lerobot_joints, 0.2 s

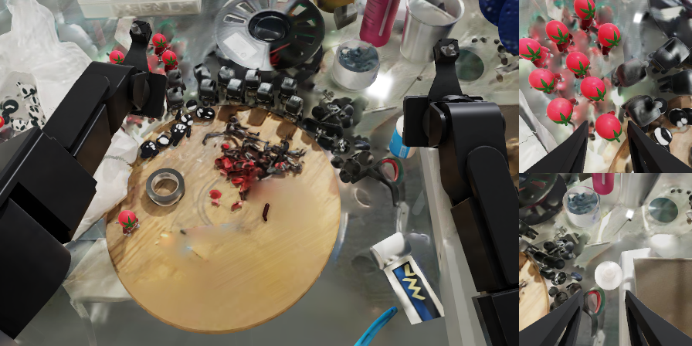R joints -33 9 19 -75 -15 -12 65, 602 -166 141, 64 6 -77, 8 -100 -1, 41. L joints 57 -17 -56 28 55 -2 -40, 679 263 59, 53 -8 -85, -14 -99 0, 38. Camera 100 48 820, 50 3 -86, 5 -100 0
{"right_j1.pos": -33.4, "right_j2.pos": 8.7, "right_j3.pos": 19.0, "right_j4.pos": -75.4, "right_j5.pos": -15.3, "right_j6.pos": -11.6, "right_j7.pos": 65.2, "right_grip.pos": 41, "left_j1.pos": 56.9, "left_j2.pos": -17.3, "left_j3.pos": -55.7, "left_j4.pos": 27.7, "left_j5.pos": 55.0, "left_j6.pos": -2.4, "left_j7.pos": -40.0, "left_grip.pos": 38}

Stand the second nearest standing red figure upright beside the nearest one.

{"right_j1.pos": -33.4, "right_j2.pos": 8.7, "right_j3.pos": 19.0, "right_j4.pos": -75.4, "right_j5.pos": -15.3, "right_j6.pos": -11.6, "right_j7.pos": 65.2, "right_grip.pos": 42, "left_j1.pos": 56.9, "left_j2.pos": -16.7, "left_j3.pos": -55.8, "left_j4.pos": 25.6, "left_j5.pos": 54.9, "left_j6.pos": -3.2, "left_j7.pos": -39.2, "left_grip.pos": 37}
